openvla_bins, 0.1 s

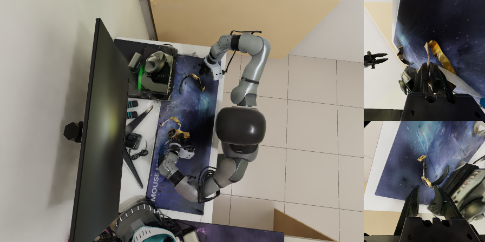R 107 -239 1013, -26 34 90, -87 32 -37, 27. L -2 70 1018, 28 -56 78, -50 62 61, 5. Camera 1058, 0 -18 -98

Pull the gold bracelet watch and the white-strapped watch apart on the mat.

128 128 128 128 128 128 88 127 129 128 128 128 128 0
